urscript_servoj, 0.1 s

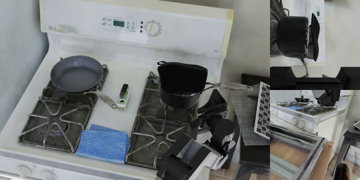R joints -29 142 89 67 -58 -83, 601 -193 152, 86 49 13, -15 1 99, 38. Camera -349 -123 1141, 67 15 -73, 22 -98 0
servoj([-0.5020, 2.4707, 1.5465, 1.1655, -1.0073, -1.4480])
rq_move(124)

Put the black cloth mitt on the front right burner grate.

servoj([-0.4935, 2.4667, 1.5467, 1.1620, -1.0065, -1.4479])
rq_move(150)
